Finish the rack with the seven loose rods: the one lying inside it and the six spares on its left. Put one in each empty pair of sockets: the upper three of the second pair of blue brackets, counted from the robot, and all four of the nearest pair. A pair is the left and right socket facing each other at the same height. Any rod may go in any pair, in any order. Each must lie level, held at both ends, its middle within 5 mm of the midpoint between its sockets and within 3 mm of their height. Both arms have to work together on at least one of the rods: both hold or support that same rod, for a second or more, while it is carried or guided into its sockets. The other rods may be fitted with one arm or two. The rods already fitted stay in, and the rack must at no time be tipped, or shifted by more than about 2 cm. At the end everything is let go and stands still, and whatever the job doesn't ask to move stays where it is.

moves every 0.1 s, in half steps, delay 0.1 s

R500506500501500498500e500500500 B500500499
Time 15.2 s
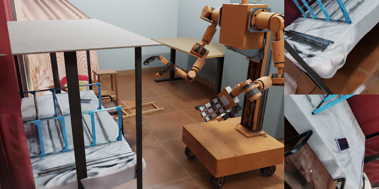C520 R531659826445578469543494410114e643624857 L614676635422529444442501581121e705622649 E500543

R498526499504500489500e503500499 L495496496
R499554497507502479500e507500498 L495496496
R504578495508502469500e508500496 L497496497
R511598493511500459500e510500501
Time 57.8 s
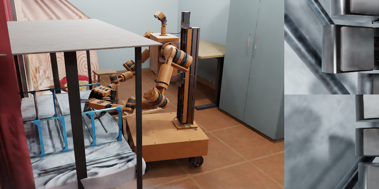C520 R427716755502600501596498528035e487674882 L416720719502600499413501451000e535661654 E500543

R558530539e572534526
R548530548506502503500e576530529
R545528555507506503500e580526529
R537526562509506506500e582522532
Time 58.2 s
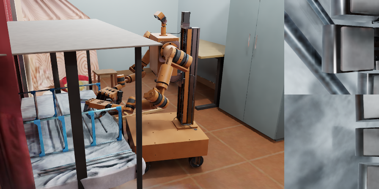C520 R439721764502600503596497528035e503680888 L416720720502600499413501451000e535661654 E500543

R530524567509508504500e580516529
R525522572511510504500e578512529
R521520573511510506500e574508528
R514518576511510506500e568504527
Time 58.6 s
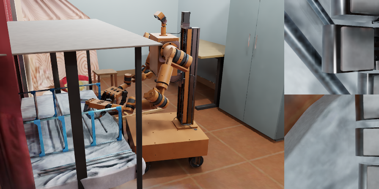C520 R446726778499599510598499522035e519684894 L416720720502600499413501451000e535661654 E500543

R513514572511510504500e563500524
R510510567511510504500e555498521
R507508560511508504500e547496519
R505508550510506502500e536496515
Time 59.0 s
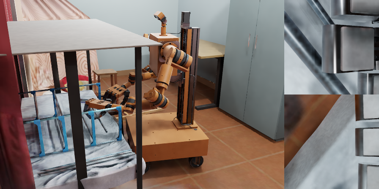C520 R447728793497598518599501514035e532684899 L416720720502600499413501451000e534661654 E500543

R503506537506506501500e526496511
R502502523e517498507
R502502509e508500501
hold
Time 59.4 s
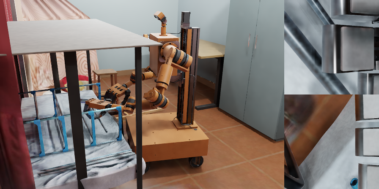C520 R448729799497598522599501511035e537683901 L416720720502600499413501451000e534661654 E500543

hold
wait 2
R502500500e503500496
R508502500497500495500e507500497
R518506501494502489500e510498502
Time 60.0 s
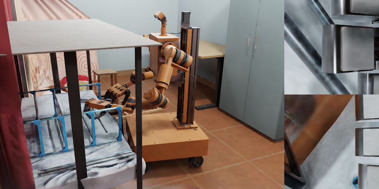C520 R448729800497598522599500511035e538683902 L416720720502600499413501451000e534661654 E500543

R526508503489504484500e515498507
R532508504485506481500e521496510
R538506503482506476500e524494511
R544502504479508474500e528494513
